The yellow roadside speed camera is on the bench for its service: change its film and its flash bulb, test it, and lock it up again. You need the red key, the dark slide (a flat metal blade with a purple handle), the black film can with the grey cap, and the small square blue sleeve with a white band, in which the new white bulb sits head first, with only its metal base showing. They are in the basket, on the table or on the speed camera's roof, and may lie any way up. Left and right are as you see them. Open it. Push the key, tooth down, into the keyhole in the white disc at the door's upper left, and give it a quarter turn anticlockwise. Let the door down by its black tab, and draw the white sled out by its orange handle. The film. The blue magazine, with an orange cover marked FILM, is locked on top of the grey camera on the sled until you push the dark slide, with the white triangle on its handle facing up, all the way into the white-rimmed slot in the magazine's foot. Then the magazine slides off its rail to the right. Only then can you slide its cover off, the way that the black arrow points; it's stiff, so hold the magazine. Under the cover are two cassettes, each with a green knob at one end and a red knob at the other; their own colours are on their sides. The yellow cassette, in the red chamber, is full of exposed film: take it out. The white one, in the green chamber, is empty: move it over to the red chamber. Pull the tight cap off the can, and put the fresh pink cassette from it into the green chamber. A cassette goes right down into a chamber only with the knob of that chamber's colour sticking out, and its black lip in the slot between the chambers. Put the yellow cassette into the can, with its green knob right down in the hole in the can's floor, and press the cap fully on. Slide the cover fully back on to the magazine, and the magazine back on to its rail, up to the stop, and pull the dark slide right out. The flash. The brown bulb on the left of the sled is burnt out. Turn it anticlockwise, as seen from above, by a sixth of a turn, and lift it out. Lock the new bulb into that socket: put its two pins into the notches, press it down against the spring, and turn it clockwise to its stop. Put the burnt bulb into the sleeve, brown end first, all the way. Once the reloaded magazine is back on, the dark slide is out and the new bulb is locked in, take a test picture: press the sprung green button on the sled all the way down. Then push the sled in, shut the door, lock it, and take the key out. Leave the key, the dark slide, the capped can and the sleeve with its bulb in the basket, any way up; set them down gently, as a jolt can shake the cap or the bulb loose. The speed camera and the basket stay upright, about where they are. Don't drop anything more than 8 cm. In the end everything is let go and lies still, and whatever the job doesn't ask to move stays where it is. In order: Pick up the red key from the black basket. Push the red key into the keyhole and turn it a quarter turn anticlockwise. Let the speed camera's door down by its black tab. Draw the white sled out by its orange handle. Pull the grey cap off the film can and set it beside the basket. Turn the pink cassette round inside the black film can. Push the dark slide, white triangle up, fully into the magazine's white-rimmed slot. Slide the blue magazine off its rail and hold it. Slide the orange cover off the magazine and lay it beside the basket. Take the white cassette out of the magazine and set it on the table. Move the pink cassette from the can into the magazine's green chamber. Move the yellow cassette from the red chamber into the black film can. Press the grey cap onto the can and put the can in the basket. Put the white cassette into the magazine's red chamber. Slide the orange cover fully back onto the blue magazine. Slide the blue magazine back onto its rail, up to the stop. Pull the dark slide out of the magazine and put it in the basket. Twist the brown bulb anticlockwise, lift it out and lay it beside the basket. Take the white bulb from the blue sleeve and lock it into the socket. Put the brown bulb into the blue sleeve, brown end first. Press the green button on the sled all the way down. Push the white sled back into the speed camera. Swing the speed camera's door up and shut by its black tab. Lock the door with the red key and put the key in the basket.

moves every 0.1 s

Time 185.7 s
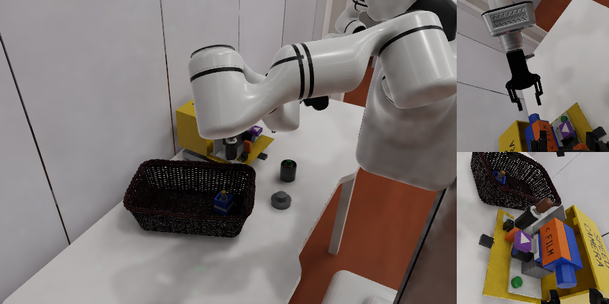C535 R521643521420555476440430539043e600545540 L526629476502557582536576446056e497556369

R499504497
R499501498
hold
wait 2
R498501498
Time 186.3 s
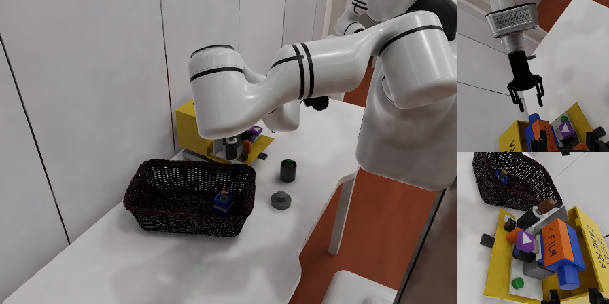C535 R521643520420554475440429538043e599546539 L526629476502557582536576446056e497556369

R496502497
R496502497
R495502498
R494502497
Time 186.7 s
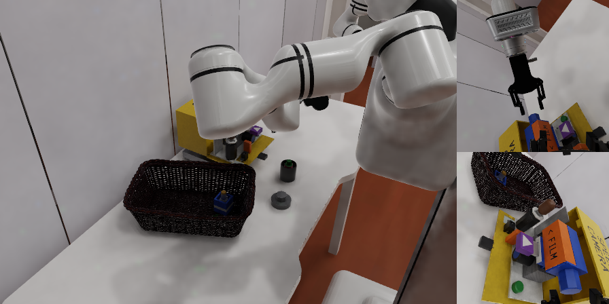C535 R520644519420554475441429538043e598547539 L526629476502557582536576446056e497556369

R495502497
R495502497501499501500
R494502497
R495502497
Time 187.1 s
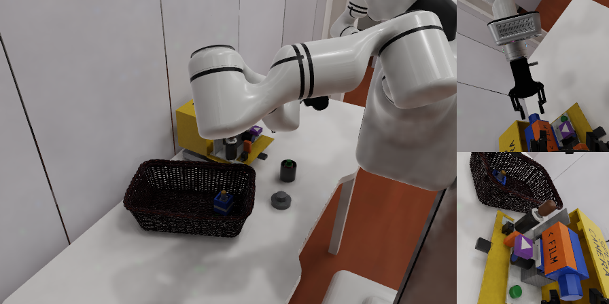C535 R517645517419553475441428537043e597549539 L526629476502557582536576446056e497556369

R496503497
R495502497
R495502497
R495502498
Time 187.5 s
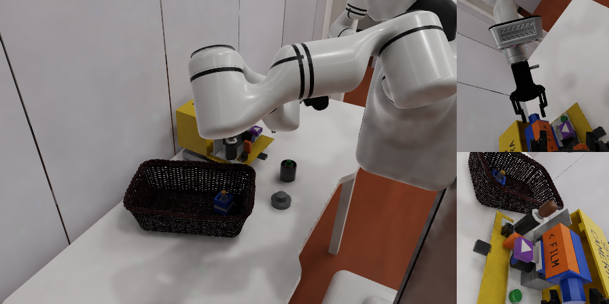C535 R515646516419553475441428537043e596550538 L526629476502557582536576446056e497556369

R495503498
R495502497
R495502498
R495502498
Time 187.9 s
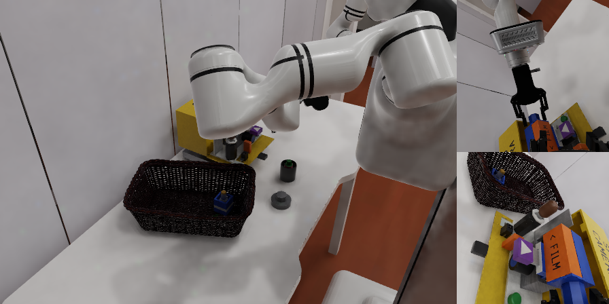C535 R514647516419553475441428537043e595551538 L526629476502557582536576446056e497556369

R497502499500500500460
R499501499500500500460
R500500500500500500470
R500500500500500500473
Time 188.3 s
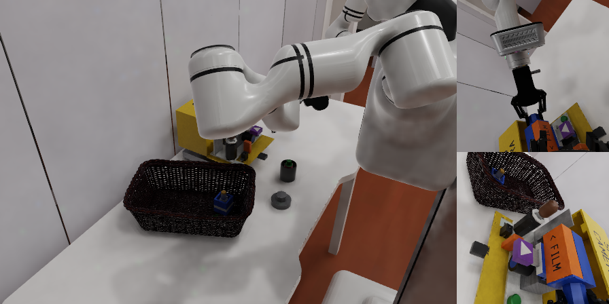C535 R513647515419553475441428537028e595551537 L526629476502557582536576446056e497556369

R500500500500500500473
R500500500500500500473
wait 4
R502500504
R505500508 L500501500
R510500517
R514500524
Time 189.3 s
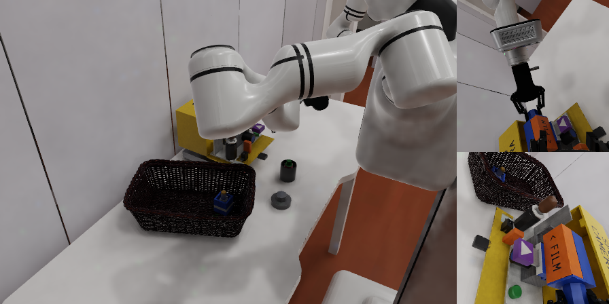C535 R516647519419553474441429537028e596551538 L526629476502557582536576446056e497556369

R516500526
R517500527
R520499517496505495490
R522498506493509490490
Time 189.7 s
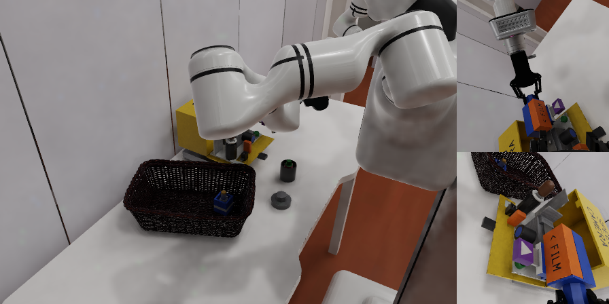C535 R524648527421557476439434543028e599549539 L526629476502557582536576446056e497556369

R520494494491510489490
R518491490490510490490
R518489481489510490490
R518487477490510491490
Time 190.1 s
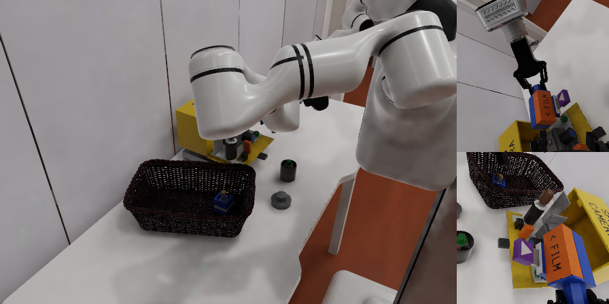C535 R533646520428565477437452561028e601539539 L526629476502557582536576446056e497556369

R510490485494506495490
R508490484494506495490
R512489476491508493490
R509489477492506495490
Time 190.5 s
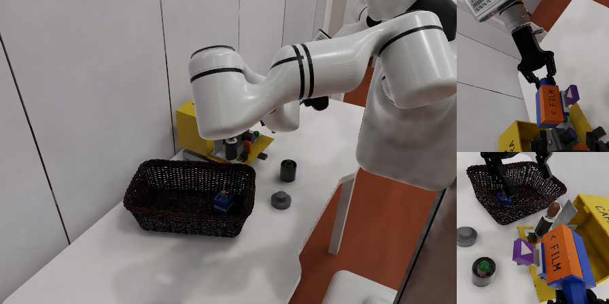C535 R538642511432570476439465572028e603532539 L526629476502557582536576446056e497556369

R508491484494505494490
R508491483493505493490
R507491483494505494490
R505494490496504497490
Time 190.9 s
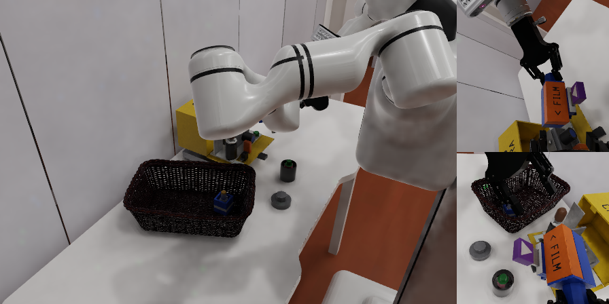C535 R541640505437573475442476578028e603528538 L526629476502557582536576446056e497556369

R504496491496503497490
R504496492496502496490
R503496492497502497490
R502496493497501498490
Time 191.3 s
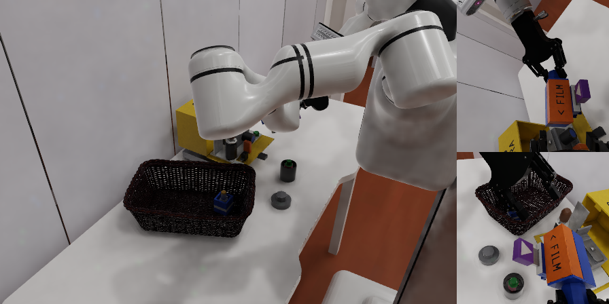C535 R543639502439575473444483581028e603525537 L526629476502557582536576446056e497556369

R503496493497501498490
R502496495498501498490
R502496494498502498490
R501496495498501498490
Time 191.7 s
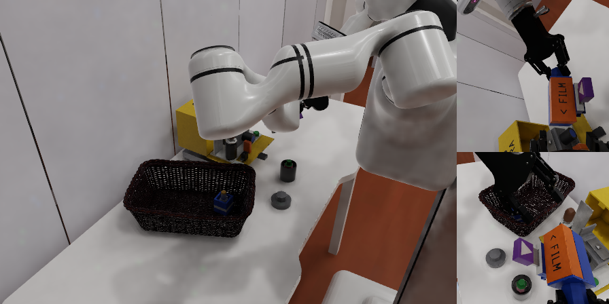C535 R545638499442576471445490583028e603524536 L526629476502557582536576446056e497556369

R500498497
R498498500
R498498500
R498498500
R498498500
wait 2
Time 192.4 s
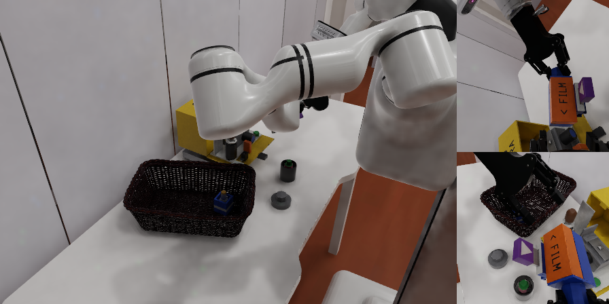C535 R545638499443577471445490583028e603523536 L526629476502557582536576446056e497556369

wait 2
L500502502500501500500
L501503504501502499500
L501503505502503498500
L502503505502503497500
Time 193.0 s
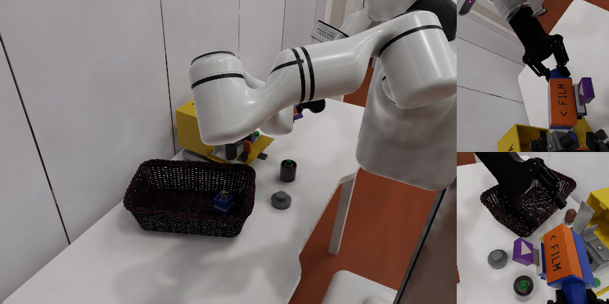C535 R545637499443577471445490583028e603523536 L526630478505556583535577446056e498558369

L501504505502503497500
L502503504502503498500
L502504504502502498500
L503503505502502498500
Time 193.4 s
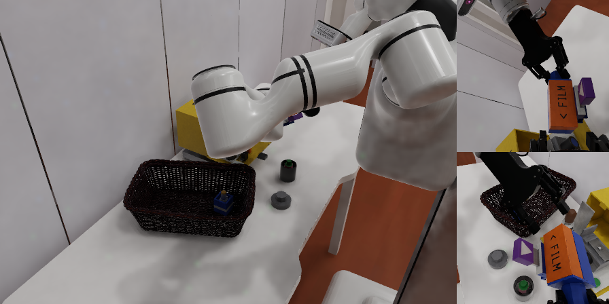C535 R545637499443577471445490583028e603523536 L527632480511553584535577447056e499562367

L502503505
L503502506
L503502506
L502501506
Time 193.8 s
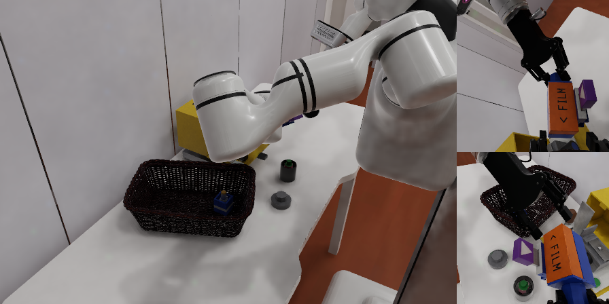C535 R545637499443577471445490583028e603523536 L528634482512552584536577447056e499564369

L502502506
L502502506
L502502505
L501501505
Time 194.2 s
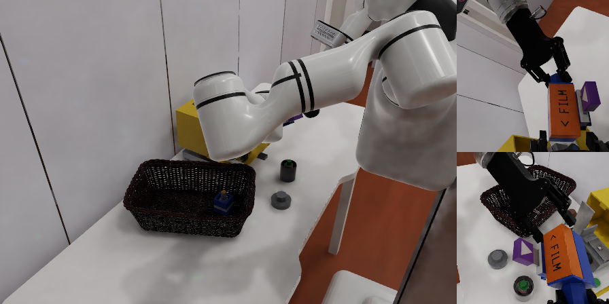C535 R545637499443577471445490583028e603523536 L528634483512552585536577447056e499565370

L501502505
L501501504501501500460
L501500502501501500460
L500499500500500500460
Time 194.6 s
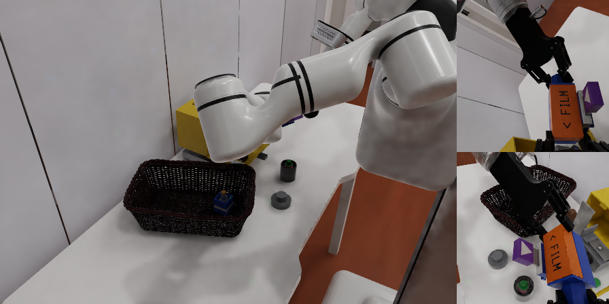C535 R545637499443577471445490583028e603523536 L528635485512552585535578448039e499566371

L500500500500500499463
L500500500500500499463
L501500500500500500463
hold
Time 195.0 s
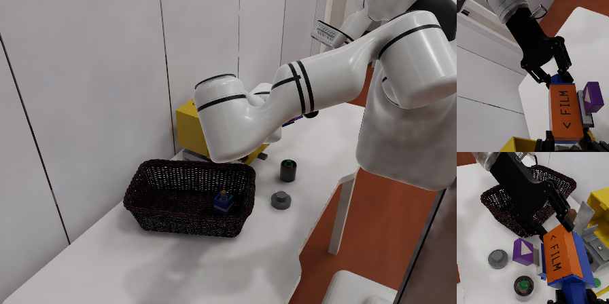C535 R545637498443577471445490583028e603523536 L528635485512552585535578448039e499566371

hold
hold
hold
L495500496
L490500493
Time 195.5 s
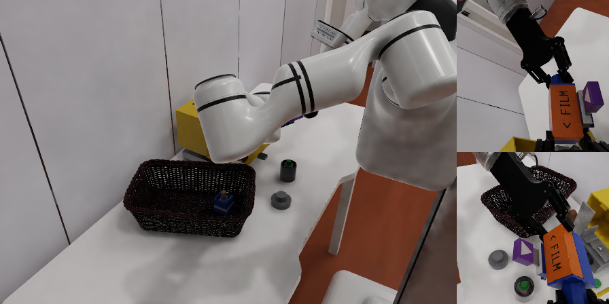C535 R545637498442576471445490583028e603523536 L528634484513551585535578448039e499566370

L481500487
R502502502 L472502482
R502503503 L468502480
R502502502 L470501480
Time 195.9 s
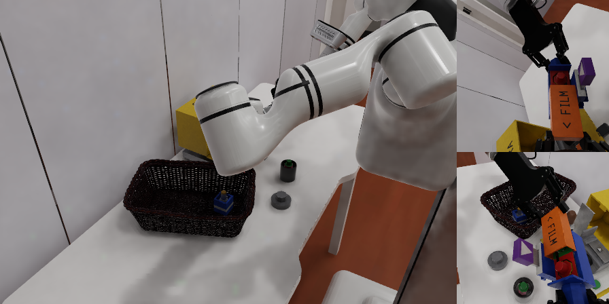C535 R544637498442576471445490583028e603523536 L519634478513551585535578448039e501565362

R502501500 L475502478499497498490
L479503475498496497490
L488506471495491492490
L496507467494487489490
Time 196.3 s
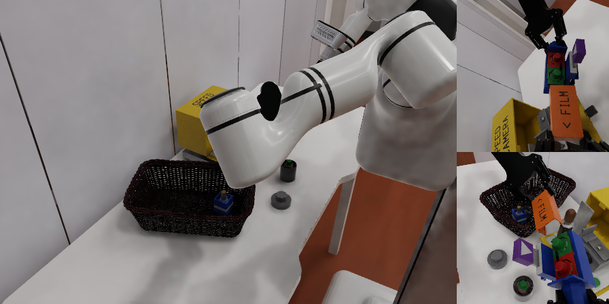C535 R545637499442577471445490583028e603523536 L513636468510554584546572448039e503562353

L502508466494486488490
L500511465493485488490
L502513466493486488490
L504513465493486488490
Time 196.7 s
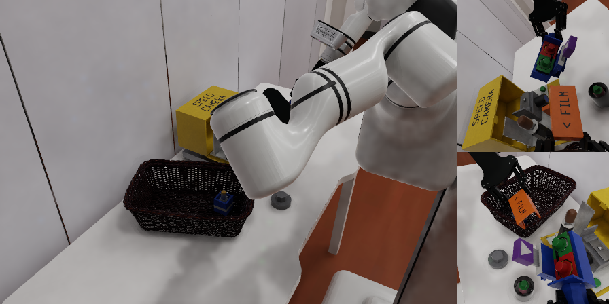C535 R545637498443577471445490583028e603523536 L515640454505560580568557453039e507559345

L507515466493486488490
L508516467493487488490
L504510478495491492490
L505511479495491493490
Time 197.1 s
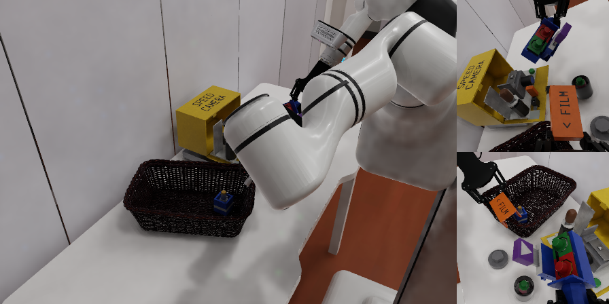C535 R545637498443577471445490583028e603523536 L518645444502566575581543460039e510557340

L509515475494489490490
L507513479495492492490
L505514480496492493490
L507519476495489491490
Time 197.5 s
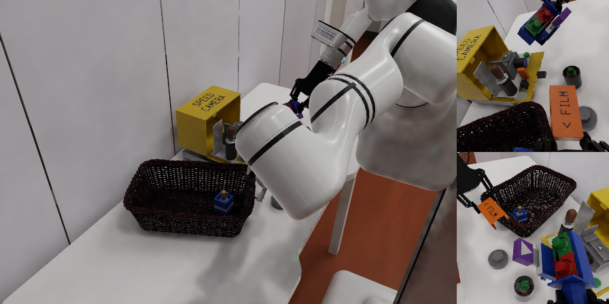C535 R545637498443577471445490583028e603523536 L522651435501571571591529469039e514558336

L507517480495491492490
L506518482495491492490
L506522479495489491490
L505520481496491493490
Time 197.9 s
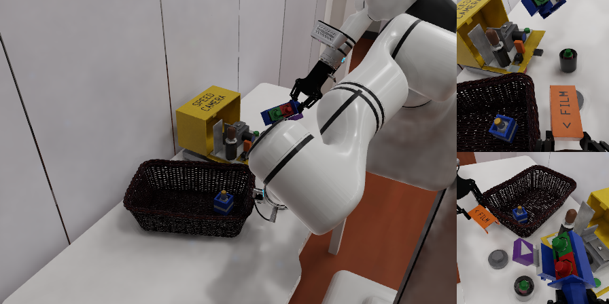C535 R545637498443577471445490583028e603523536 L525659427501575566597516481039e517561333

L505521482496491493490e503507499
L506525482495490491490e502508501
L503523484495494495490
L503520490497494495490
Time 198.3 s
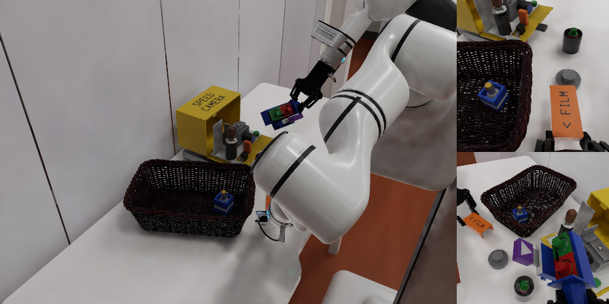C535 R545637498443577471445490583028e603523536 L527669420501579561600505492039e519564333

L502518493498496496490
L502516495499496497490
L502512496499497498490
L502510497
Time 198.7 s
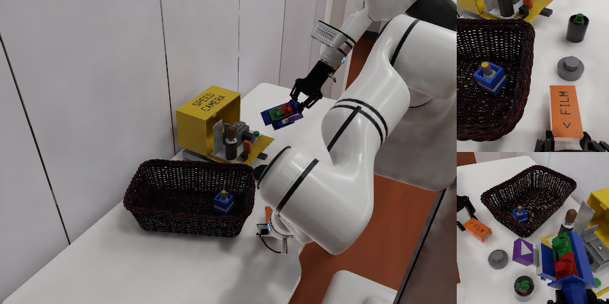C535 R545637498443577471445490583028e603523536 L528675418502581559600501496039e520568333

L501507498499499499490
L500507499
L499507500
L499507500
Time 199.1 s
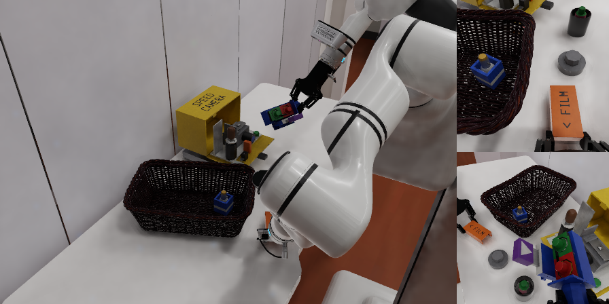C535 R545637498443577471445490583028e603523536 L528678417502581559600500497039e520570333

L499506500
L499505500
L499502501500500500518
L499500501500500500518
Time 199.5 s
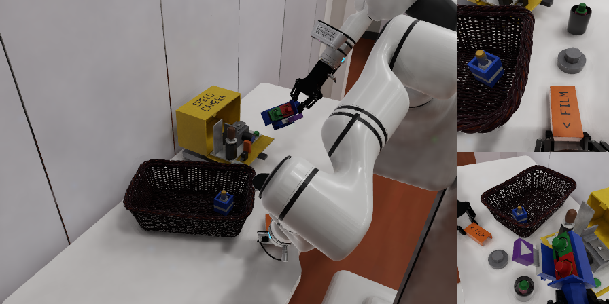C535 R545637498443577471445490583028e603523536 L528679417502581559600500497046e521571334

L498500500500500500516
hold
hold
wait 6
L500491491
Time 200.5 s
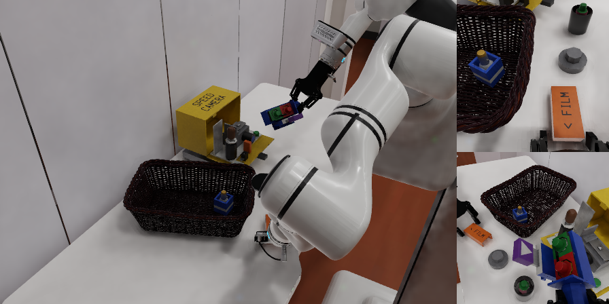C535 R545637498443577471445490583028e603523536 L528679417502581559600499497056e520570334

L500481481
L502480487496497500500
L504482500492494499500
L504484520491493498500
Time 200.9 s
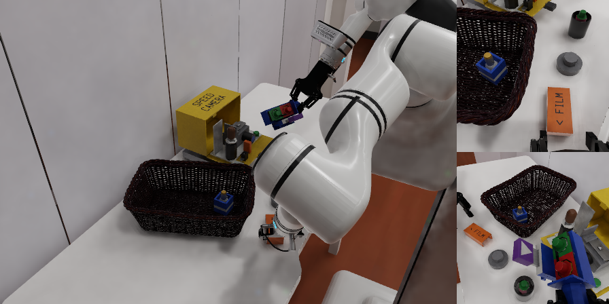C535 R545637498443577471445490583028e603523536 L529671415500585553600497504056e517564336

L502489529489493499500
L505489536490494498500
L509481542489494496500
L509474547487493496500e464487599
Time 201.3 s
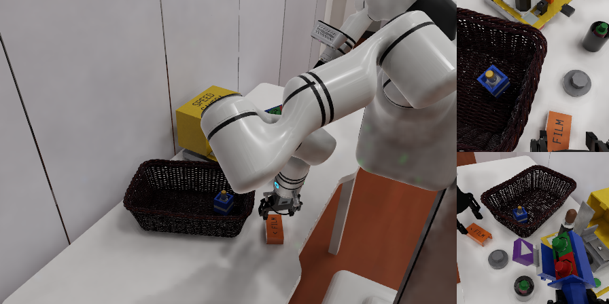C535 R545637498443577471445490583028e603523536 L530665429499593537598494518056e502563359

L510463546488495496500e475466597
L507458539489497496500
L502453530490496496467
L500449524492496496467
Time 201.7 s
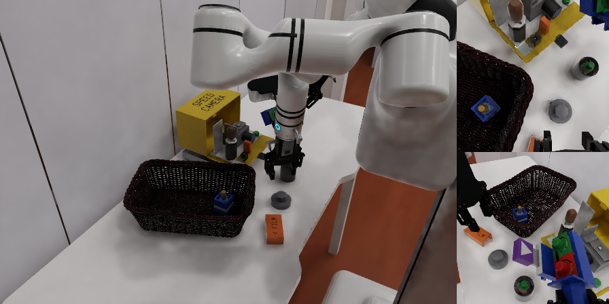C535 R545637498443577471445490583028e603523536 L533650443503597524596491525045e497548387

L498451526493495497478
L499455531494493497495
L503462538495491498500
L505469542494490500500
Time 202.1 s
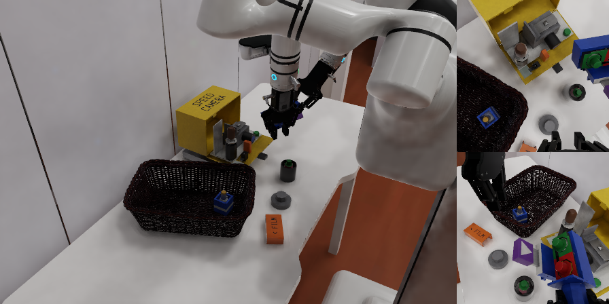C535 R545637498443577471445490583028e603523536 L531630459504599516591490539024e502534401

L508479539495492501500
L510488533496494502500
L507494525497495502500
L506495520498497501500e514506523
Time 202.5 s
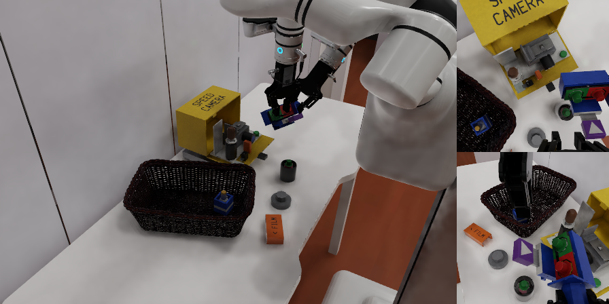C535 R545637498443577471445490583028e603523536 L533624472501599512587493549024e510532415

L505499516498497501500e512508519
L503503513498497502500
L503503511498498501500
L501503509498499501500
